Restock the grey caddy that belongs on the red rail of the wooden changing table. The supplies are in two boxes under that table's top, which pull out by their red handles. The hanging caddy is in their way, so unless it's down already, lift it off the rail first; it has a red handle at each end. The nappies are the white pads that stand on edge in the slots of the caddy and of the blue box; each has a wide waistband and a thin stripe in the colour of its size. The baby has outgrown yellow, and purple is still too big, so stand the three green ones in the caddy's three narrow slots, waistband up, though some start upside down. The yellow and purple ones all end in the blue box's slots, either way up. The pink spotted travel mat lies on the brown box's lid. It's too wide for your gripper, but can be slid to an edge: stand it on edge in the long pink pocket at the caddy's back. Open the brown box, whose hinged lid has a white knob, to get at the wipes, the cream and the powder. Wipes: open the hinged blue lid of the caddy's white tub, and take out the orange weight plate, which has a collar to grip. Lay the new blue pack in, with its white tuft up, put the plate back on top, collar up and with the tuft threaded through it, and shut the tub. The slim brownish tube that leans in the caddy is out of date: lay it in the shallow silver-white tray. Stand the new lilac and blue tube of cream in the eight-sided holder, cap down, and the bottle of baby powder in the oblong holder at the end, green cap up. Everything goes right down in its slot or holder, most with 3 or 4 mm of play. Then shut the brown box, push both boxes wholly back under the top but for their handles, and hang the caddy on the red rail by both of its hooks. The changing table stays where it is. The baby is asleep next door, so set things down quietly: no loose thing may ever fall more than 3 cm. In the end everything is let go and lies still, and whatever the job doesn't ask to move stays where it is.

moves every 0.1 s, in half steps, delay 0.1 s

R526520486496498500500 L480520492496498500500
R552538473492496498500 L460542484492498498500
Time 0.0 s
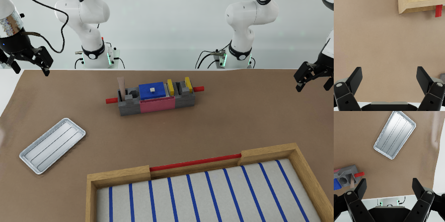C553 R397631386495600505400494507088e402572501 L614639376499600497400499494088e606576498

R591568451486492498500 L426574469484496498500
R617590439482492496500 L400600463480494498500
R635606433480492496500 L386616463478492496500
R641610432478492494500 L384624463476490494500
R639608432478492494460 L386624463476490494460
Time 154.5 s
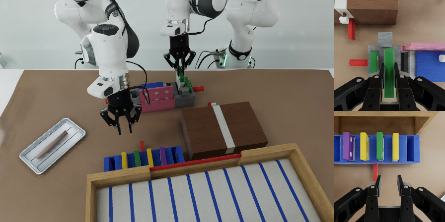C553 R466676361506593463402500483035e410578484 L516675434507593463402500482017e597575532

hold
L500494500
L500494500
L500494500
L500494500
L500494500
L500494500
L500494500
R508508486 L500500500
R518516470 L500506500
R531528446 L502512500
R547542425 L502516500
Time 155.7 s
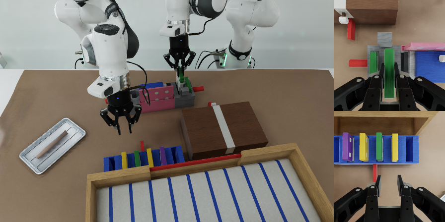C553 R465676361505592462401499483035e410578483 L516676433507592463402500482017e596575531

R545542428 L502518500502500500490
R547550423 L502522500
R543550422 L502522500
R539544430 L502524500
R535544440 L502524500
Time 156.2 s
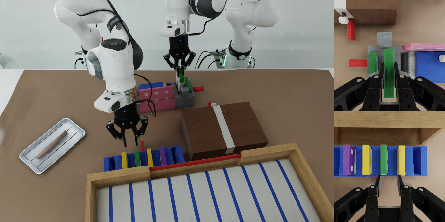C553 R472682350506592462401499483035e412585472 L516676433507592462402500482017e596575531

R527544450 L502522500
R522542458 L500522500
R516534466 L500520500
R514530470 L500520500
R512528474 L500520500
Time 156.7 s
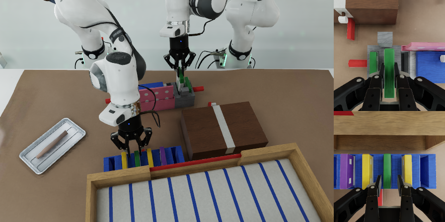C553 R474688345506593463401500483035e413590465 L516677434507592462402500482017e596575531

R512528476 L500518500
R512528478 L500514500
R512530478 L500508500
R512528478
R512524478
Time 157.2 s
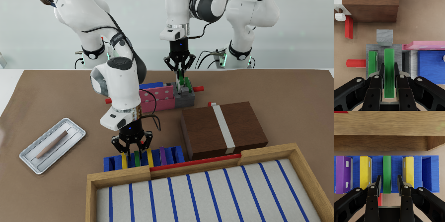C553 R474691344506593463401499483035e414592463 L516680433507593464402500482017e595574529

R512518480 L500496500
R512514480 L500496500
R512512482 L500496500
R512512484 L500496500
R512512484 L500496500
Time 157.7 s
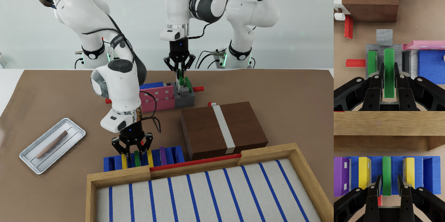C553 R474692343506593463401499483035e414593462 L516680434507593464402500482017e595574529

R510512486 L502496498
R508508488 L502496498
R504504490 L502496498
R502500496 L502496498
L502496500
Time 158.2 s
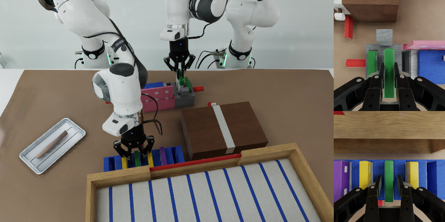C553 R476694341506593463401500483035e415595461 L516680434507593464402500482017e595574529

R498496502 L500496500
R498496504 L500496500
R498496504 L500496500
R498496504 L500496500
R498498504
R498498504
R498498504
R498498504
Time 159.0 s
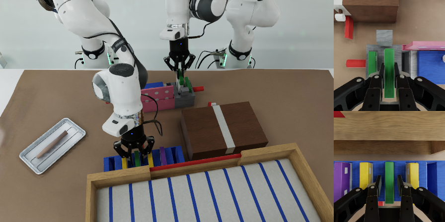C553 R476694341507593463401500483035e415595460 L516679433506593463402500482017e595575530

R498498504
R498498504
R498498504500498502466 L500518500
R498498504500498502466 L500536500
R498498504502500500468 L500556500
R498498504502500500484 L498576502
R498498504502500500484 L498582502
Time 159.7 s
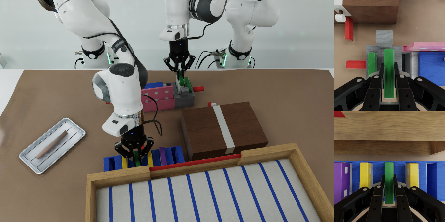C553 R476694341506592463402500483017e415595460 L516681433507592461402500482017e595575529

R498498504502500500484 L498580502506502500490
R498498504 L498566502506502500490
R498498504 L496554502506500502490
R498482506 L496538504
R498466508 L496528504
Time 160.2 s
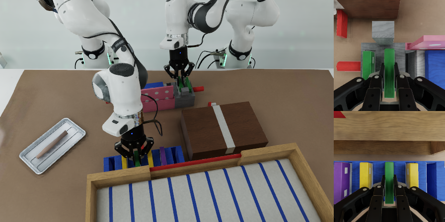C553 R476693341506593463402499483017e415594461 L516691433508592462402501482017e592574524

R498448508 L498522502504500502514
R500436508 L496520502504500502511
R500414506 L496520502504500502511
R502398502 L496520504504500502506
R506384510502500500490 L496518504
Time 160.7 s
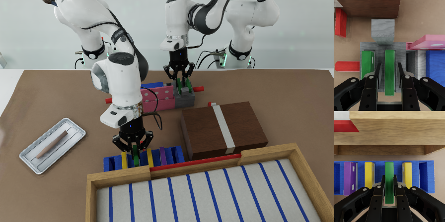C553 R475683342505592462401498484017e415591465 L516691433507592462402501482028e592574522

R512378518500502502490 L498516504
R521376550496508508490 L498510502
R531374578494516514490
R539372598490522518490 L498476510
R539370610488524522490 L498452518
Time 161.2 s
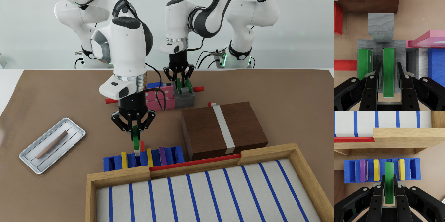C553 R478659349498592460401493488017e415584475 L516694433507593464402500482028e592574521

R537382620486524522490 L512418514498500500512
R533396626486524520490 L528386512500502498512
R535426634486520516490 L570372483500504498512
R536454644488516514490 L604372457
R538480652490512510490 L633412437
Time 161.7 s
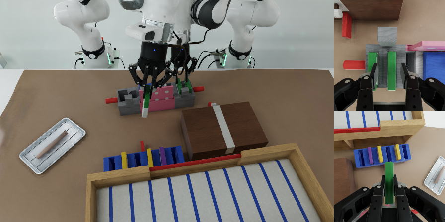C553 R488637376481587455402480503017e418576492 L521680430507593463402500482040e595574528

R538496656492508508490 L649456432504504500500
R538502658494504504490 L641514442508504500500
R538504658496500500490 L627552445508504502500
R538508662500496494490 L588556463506506504500
R540512666504494488490 L558550477506506504500
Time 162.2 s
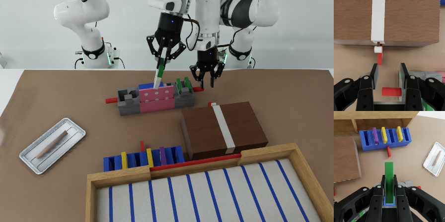C553 R498636406478586454403477504017e416573507 L546680416508593464402501481040e599575532

R536548650508488482490 L530534488504506502500
R533580632510482476490 L516518490504506502500
R523622588510478472490 L510508492502506500500
R511650554510476472490 L510502492502506500500
R502646528510478476490 L508500494500506500500
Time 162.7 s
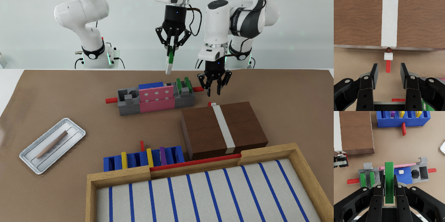C553 R505648429491590458401487494017e411571520 L550686414507594466402500481040e599574529

R500630516510480478490 L506498496500508500500
R502596510508484482490 L506496496500508500500
R508566508506488486490 L506496498500506500500
R514544506504490488490 L506496498500506500500
R520534504502492490490 L506496498
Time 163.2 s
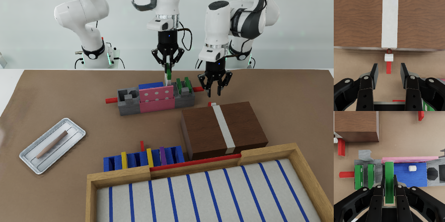C553 R503671432502592462401496485017e410571521 L551686413506594466402500482040e599574528

R522526502502494492490 L502496502
R520522500502494494490 L500498504
R522514498502496494490 L496498506
R524510496502496494490 L496498506
R526506494502496494490 L496498506
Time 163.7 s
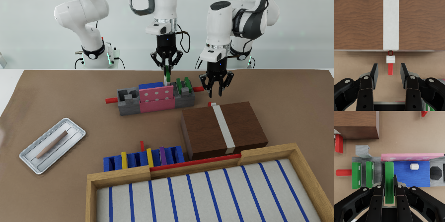C553 R502674433503592462401497484017e410571521 L551686413506594466401500484040e599574528

R526506494502496494490 L498496504
R526506494502496494490 L500496504
R526506494502496494490 L500496502
R522506494502496494490 L502496502
R516504496 L502498502
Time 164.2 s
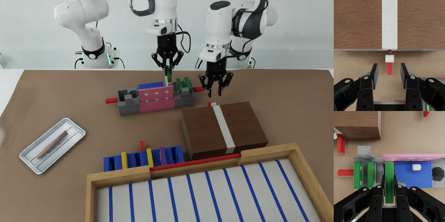C553 R504675433505592462401499483017e410571520 L551686413506594466401500484040e599574528

R512500496 L500498502
R506496496 L500498502
R504494498
R504494500
R502496502
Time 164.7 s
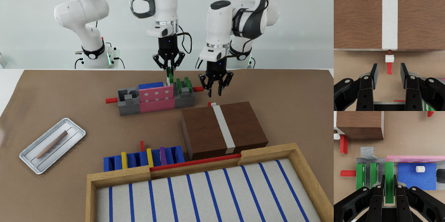C553 R505675432507592463402500482017e411571519 L551685413505594466401500484040e599574528

hold
hold
hold
hold
hold
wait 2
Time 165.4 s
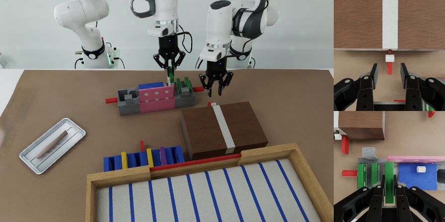C553 R506675432507593463402500482017e411571519 L551685413505594466401500484040e599574529

R498506500 L502516496
R498510500 L502530490
R500514500 L502542486
R500516500 L502548478
R500514498 L500550474
R500510498 L500544472
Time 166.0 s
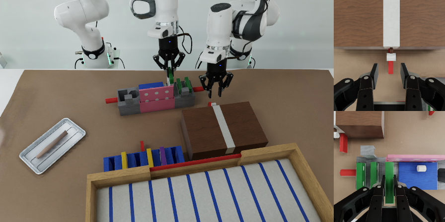C553 R505677433506593464402500482017e411571518 L552689414505594466401500484040e598574527

R502508496 L498538472
R502508496 L496534474
R502508496 L496530474
R502508494 L496530474
R502508494 L496530474
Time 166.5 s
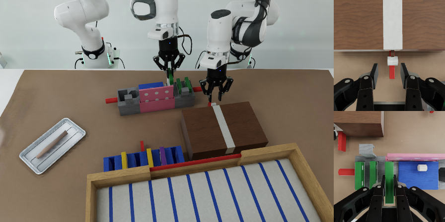C553 R505678433506593465402500482017e412571517 L553694412505594467401500485040e597574523

R502508494 L494526476
R502506494 L494522478
R502504494 L492518478
R502502494494500498490 L494514480
R502502494494500498490 L494512480
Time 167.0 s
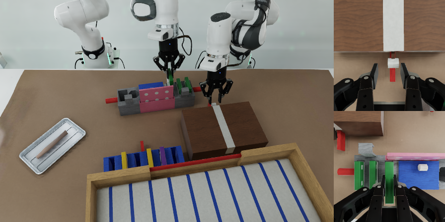C553 R505679433506594465402500482017e412571517 L553696412505594467401500485040e597574520

R500504494 L494512480
R498504496 L492512482
R498504498 L492508484
L494504488
L496500492
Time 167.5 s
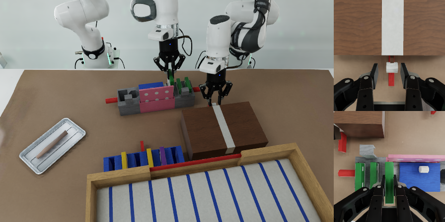C553 R506679432507593463402500481017e412571517 L552697410505594466401500484040e596574518

L498496498
L502496502
L502496504
L504496504
L504496504
L504496504
L504496504
L504496504
L504496504
R498516500 L504496504500500498460
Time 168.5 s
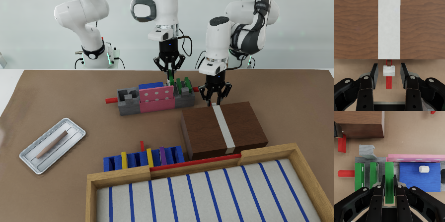C553 R506679432507593463402500482017e412571516 L551698409505594466401499484040e596574516

R498532498 L504496504500500498460
R500552500 L504496504500500498460
R502570500 L504498506500500498476
R504572500 L504500506502500498481
R504568498 L504500506502500498481
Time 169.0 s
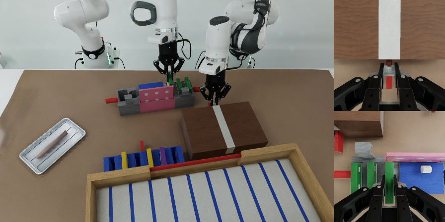C553 R505685432507592461402500482017e413571515 L552697409505594466401499484019e596574516

R504554498 L504500506502500498481
R504540496 L504500506
R504526498 L504478500
R502518500 L504458496
R502512500502500500514 L502430484
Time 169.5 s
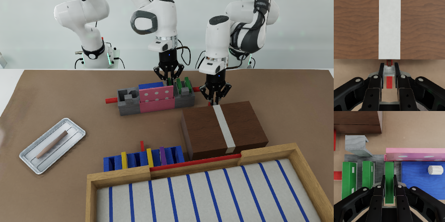C553 R505692432507592462402500482017e416572509 L552696409507594466401501483019e596574518

R502510500502500500512 L502410474
R502510500502500500512 L502416472
R502510500 L502416464
R504510500 L502420460
R504508500 L502430460504502504490
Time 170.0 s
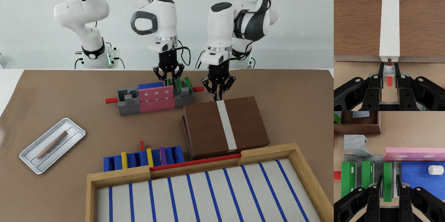C553 R505693432507592462402500482029e416572509 L553682406508593465402502482019e597574524

R504506500 L503430450504502504490
R504502500 L503430442504502506490
R504498498 L501438444504504506490
R504496498 L503438434504504506490
R502496498 L501440426504504506490
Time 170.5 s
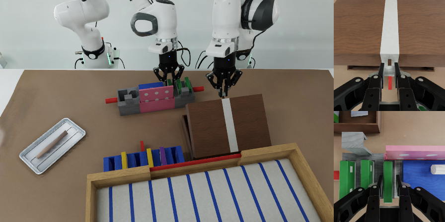C553 R505694432507593463402500482029e416572508 L555669399509593465402502482019e598574525

R502496498 L499450426506504506490
R500474506 L499450408506504506490
R500452514 L499450390506504506490
R480432514504500502512 L501454378506504506490
R456418514506500504512 L501458370504504506490
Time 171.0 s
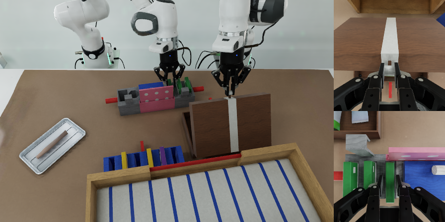C553 R507692432508593463402501482029e416572509 L558657390509593465402503481019e598574521

R446418513506498506511 L499470382504506506490
R426428501508498506500 L499478382502504506490
R412444493512498506500 L499482382502504506490
R402458487514498504500 L499484380500504504490
R412470491514496504500 L501488372500504504490
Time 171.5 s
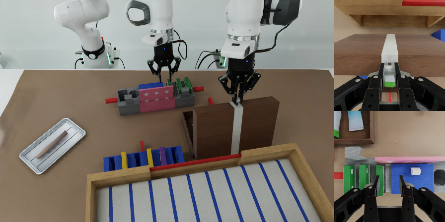C553 R499681429505594467401500484041e411571517 L560651376508594467402502481019e598574508

R430478503512496502500 L503490372500506504490
R448482515510496502500 L503494378500506504490
R462486524510496500500 L503498386498506504490
R468486528510496500500 L503502398498504504490
R472486528508494500500 L501502408498504504490
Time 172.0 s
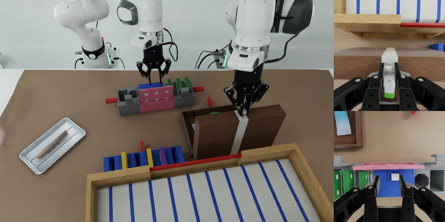C553 R489679423503596471401499484041e409571519 L562649362508594468402502482019e598577496

R474486528508494500500 L499502422498504504490
R478488530506494498500 L499502428496504504490
R480488530506496498500 L499502432496504504490
R480488532506496498500 L501502432496504504490
R482490532506496498500 L501502432496504504490
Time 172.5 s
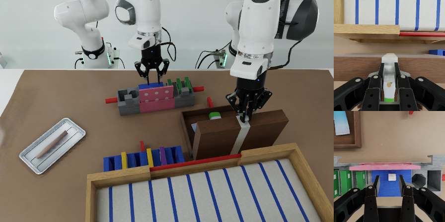C553 R488678423503596471401499484041e408571519 L562649357508595468402502482019e598578490

R480490530506496498500 L503502430496504504490
R480490530508496498500 L503502432496504502490
R482490530506496498500 L503502438496504502490
R482490532506494500500 L501502444496504502490
R484490532506494500500 L501500448496504502490
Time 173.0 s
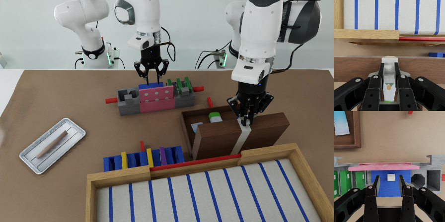C553 R487678423503596472401499484041e408571519 L562649353507595469402502482019e598580487

R484490532506494500500 L501500452496504502490
R486488526504496498500 L501500452496504502490
R488490518 L500500456496504502490
R492494510 L502500462
R496500504 L502500474
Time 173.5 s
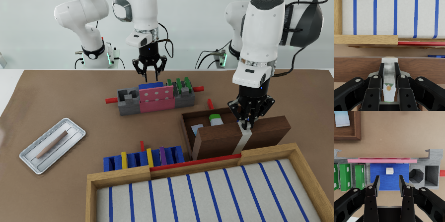C553 R485677426504596474402500482041e406571522 L562649350507595468402501483019e598581484

L500500486
R504504496
R506504496 L498500504
R506502496 L498500506
R506502494 L498500506
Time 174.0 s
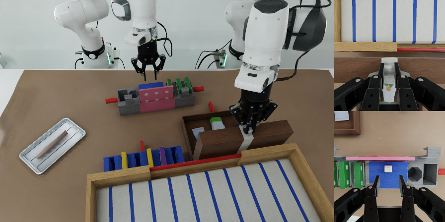C553 R484676427504596474402500482041e405571524 L562649346506594467401501484019e598582482

R506502494 L498500506
R506502494 L498500506
R506502494 L500500506
R506502494 L500500508
R506502494 L500500508
R506502494 L500500508
R506502494 L500500508
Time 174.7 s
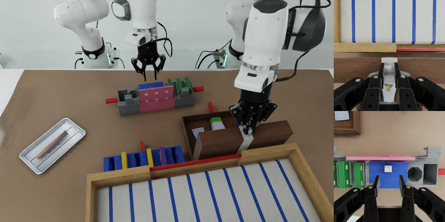C553 R485677427504596474402500482041e405571523 L562649346506594467401500484019e598582482

R506500496 L500500508
R504500496 L502500508
L502500508
L502502506
L502502504
